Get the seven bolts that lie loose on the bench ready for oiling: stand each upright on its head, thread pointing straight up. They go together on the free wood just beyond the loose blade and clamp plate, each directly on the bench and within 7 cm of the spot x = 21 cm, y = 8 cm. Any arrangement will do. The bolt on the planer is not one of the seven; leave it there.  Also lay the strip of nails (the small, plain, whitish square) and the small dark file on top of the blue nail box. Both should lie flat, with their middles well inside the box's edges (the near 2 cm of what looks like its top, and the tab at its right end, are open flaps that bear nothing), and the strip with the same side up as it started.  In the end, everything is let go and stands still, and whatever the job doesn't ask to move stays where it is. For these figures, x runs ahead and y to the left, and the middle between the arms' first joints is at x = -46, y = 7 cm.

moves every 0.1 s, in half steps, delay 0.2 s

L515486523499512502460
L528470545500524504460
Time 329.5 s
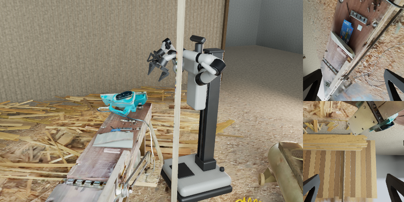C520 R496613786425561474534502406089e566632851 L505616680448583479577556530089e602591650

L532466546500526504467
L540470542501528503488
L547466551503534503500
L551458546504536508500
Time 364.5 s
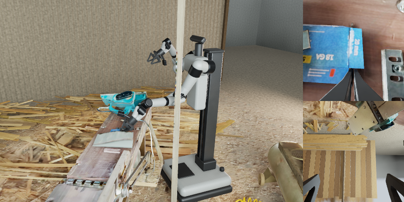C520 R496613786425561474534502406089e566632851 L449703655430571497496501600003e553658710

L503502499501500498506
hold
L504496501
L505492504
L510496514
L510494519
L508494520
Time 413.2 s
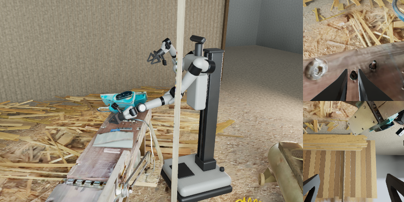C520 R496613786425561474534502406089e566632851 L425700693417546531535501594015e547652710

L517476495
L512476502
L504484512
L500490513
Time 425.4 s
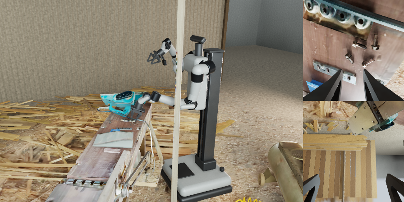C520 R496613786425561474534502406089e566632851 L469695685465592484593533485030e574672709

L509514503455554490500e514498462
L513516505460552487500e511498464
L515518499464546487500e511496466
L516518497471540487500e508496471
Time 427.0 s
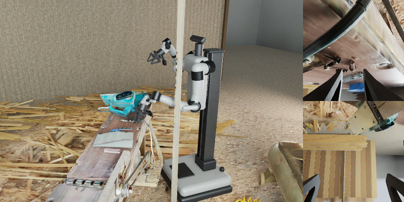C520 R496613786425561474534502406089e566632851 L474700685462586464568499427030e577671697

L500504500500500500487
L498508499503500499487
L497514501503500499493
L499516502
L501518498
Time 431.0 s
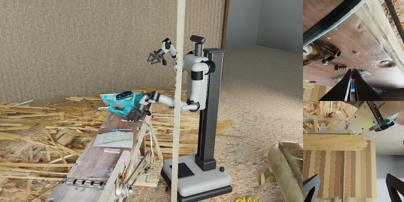C520 R496613786425561474534502406089e566632851 L471698684462587469572507431004e574670700

L480478514528484510500e481502540
L477480515532482512500e478500543
L476484519534482511500
L475486521534482511500
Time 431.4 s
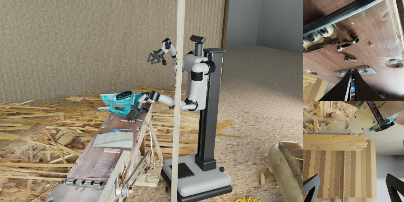C520 R496613786425561474534502406089e566632851 L467694685459589481579525443004e571670705

L476490519534482511500
L473492522535482509500
L471492521535480509500
L468488522536480511500
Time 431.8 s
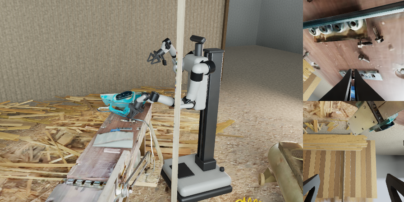C520 R496613786425561474534502406089e566632851 L464693687456590494583538460004e568669711

L468486522536482511500
L469488521536482507500
L467488520536480507500
L465486521536480507500
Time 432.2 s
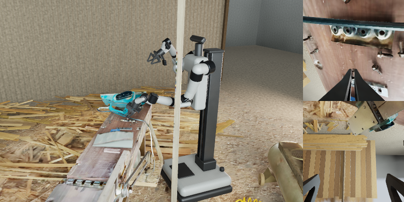C520 R496613786425561474534502406089e566632851 L458693690452587509586549483004e564667716

L465484519536480507500
L465484519536482507500
L463480518536480507500e485488499
L464482517537480505500e488492491
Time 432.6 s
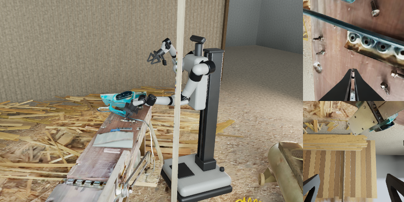C520 R496613786425561474534502406089e566632851 L453693693448582523585551508005e559664720

L467486514533482504500
L466486511533482504500
L466484511535482502500
L463480514535482502500e487488483
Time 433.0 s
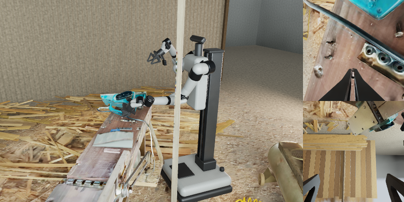C520 R496613786425561474534502406089e566632851 L447692696444575534582546533005e556662720

L464482512535482502500e492492476
L470492506532484501500
L471496502534482500500
L471496504534482500500
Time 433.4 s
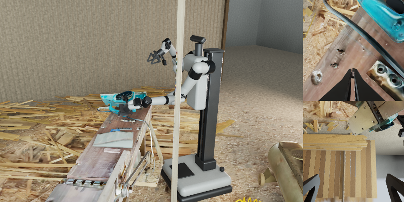C520 R496613786425561474534502406089e566632851 L441692697439565545576533556005e552658718

L467488509534486500500e487486478
L469492508530486498500e491490471
L477504498524486498500
L483512500524488498500
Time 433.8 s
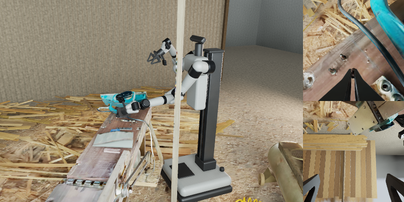C520 R496613786425561474534502406089e566632851 L436693699435555552569516570005e549655716

L485514499522488498500
L486500503513494500500
L487494501508496503500e501500479
L487498500506496502500e503502475
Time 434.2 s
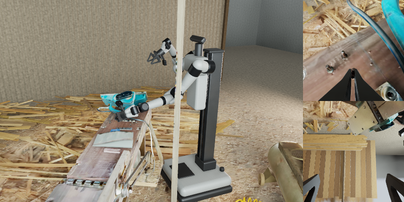C520 R496613786425561474534502406089e566632851 L434697699433549555565504576005e548653713

L496512494504496500500
L498508495
L495502496
L493502495
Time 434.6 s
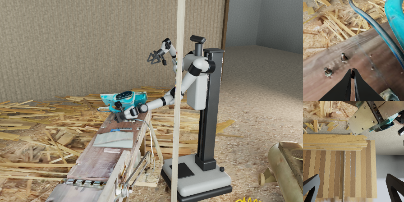C520 R496613786425561474534502406089e566632851 L434700700432548555564501577005e548652710

L495502496501500503500
L496500494
L498498493
L498496495
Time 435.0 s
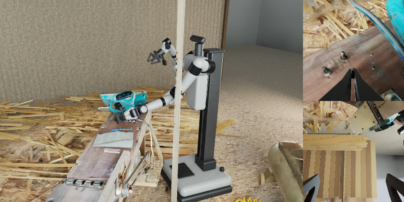C520 R496613786425561474534502406089e566632851 L433700700432548556564501577005e547651709

L498496495
L500496496
L500498496
L500498496
hold
L499496497
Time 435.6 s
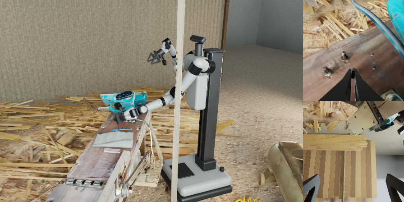C520 R496613786425561474534502406089e566632851 L433700699432547556564501577005e547651708

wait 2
L499502502500500500514
L499502502500500500512
L500498500500500500509
hold
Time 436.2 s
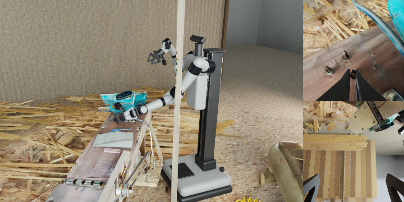C520 R496613786425561474534502406089e566632851 L433700699431547555563501577015e547651708

hold
hold
L505484498
L510470491
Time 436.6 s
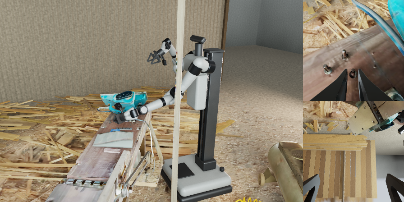C520 R496613786425561474534502406089e566632851 L433701699432547555563501577016e547652709

L507474498
L503484510
L503494510
L502498507e508508496
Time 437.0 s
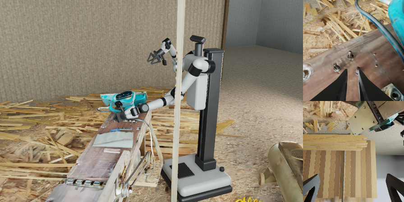C520 R496613786425561474534502406089e566632851 L434696697431547555562501578016e549654711

L502500507e506506496
hold
L501502496
L501504496
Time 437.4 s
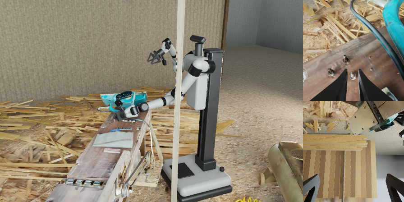C520 R496613786425561474534502406089e566632851 L434695698432547556564501577016e549654711

hold
hold
hold
hold
hold
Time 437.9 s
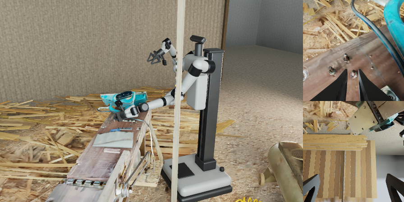C520 R496613786425561474534502406089e566632851 L434696698432547556564501577016e550655710

L500500496500498500500e504504501
L501500481498490499500e509508499
L501498462494482498500e515516495
L506494449492476497500e522522491
L511494442493472495500e528526487
L518494440491470495500e533528485
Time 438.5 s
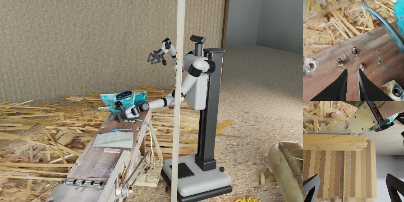C520 R496613786425561474534502406089e566632851 L435695689426551544552502585016e553658709

L526494448490468492500e540532483
L534494459490468492500e545534482
L543496475493470491500e549534482
L552504491493472489500e553532483
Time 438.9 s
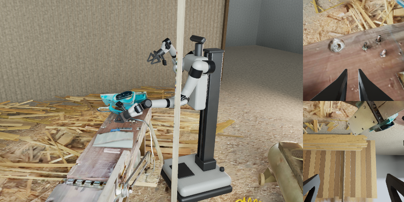C520 R496613786425561474534502406089e566632851 L441693679421557523531505595016e561664706

L562510510494476487500e555530484
L569512527497480484500e557528485
L576518537498484482500e554524486
L579518546498488482500e554520488
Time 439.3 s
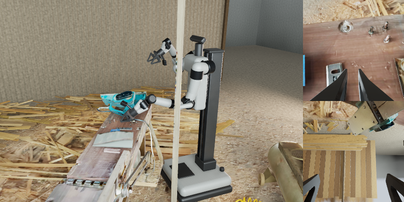C520 R496613786425561474534502406089e566632851 L453694681425566507514505599016e571669703

L580522549499492480500e551518489
L576520547498496482500e544514491
L566516541497498484500e537510492
L551512534498498489500e527506495
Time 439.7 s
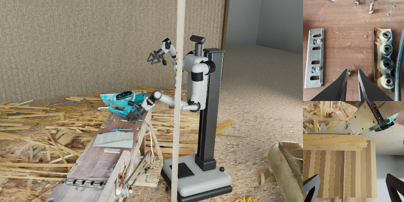C520 R496613786425561474534502406089e566632851 L467698689433574502509505599016e579672701

L530506522500500494500e516504497
L511502510e507502498
L502500507
L499498508
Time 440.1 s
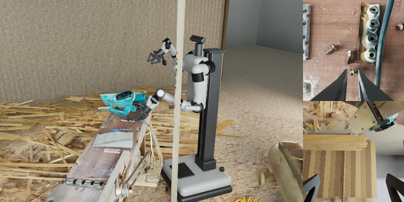C520 R496613786425561474534502406089e566632851 L475700692438578501508505600016e583673700

L499498508
L499498508
L499498508
L499500508
L499500504
hold
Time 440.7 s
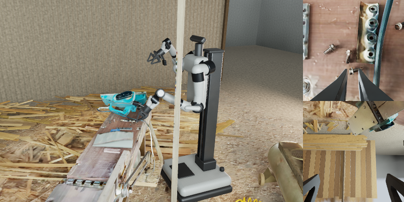C520 R496613786425561474534502406089e566632851 L474699693438578501509505599016e583673700

hold
L495502502500500500518
L490506503500498500518
L489506502500498500511
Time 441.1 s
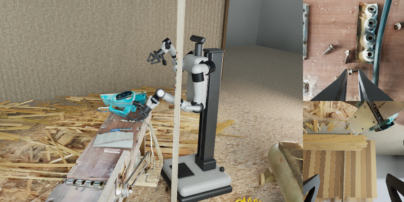C520 R496613786425561474534502406089e566632851 L474700693438578502509505599027e583673700

L491508501
L494512498
L497512497
L500514496
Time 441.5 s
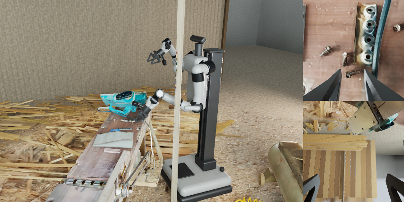C520 R496613786425561474534502406089e566632851 L473701694437578502509505600032e582673701

L498512495
L498512495
L500514496
L502514494
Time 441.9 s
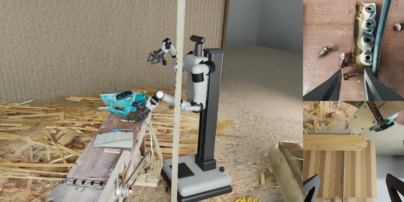C520 R496613786425561474534502406089e566632851 L473702695437578502509505599032e583673701

L502514494
L502516494
L502520494
L504522495
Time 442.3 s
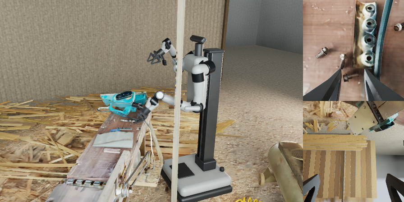C520 R496613786425561474534502406089e566632851 L472703695436577502509505599032e583674702

L500500500500500500500
L500500500
hold
hold
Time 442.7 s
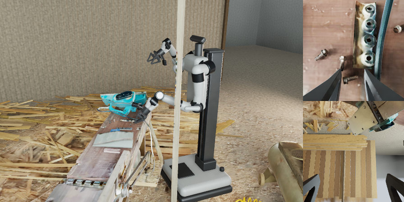C520 R496613786425561474534502406089e566632851 L472703695436577502509505599032e583673702

L502498494
L503496492500500494500
L505502491
L503504491
L503506497
L503506499
L501504498
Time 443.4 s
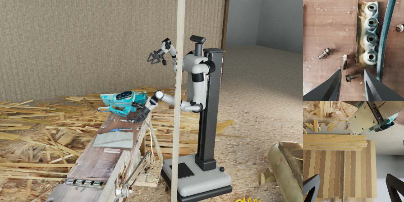C520 R496613786425561474534502406089e566632851 L473703694438578502509505599033e582673701

hold
hold
L501502498502500501485
L501504498502500501485
L501504498500500500491
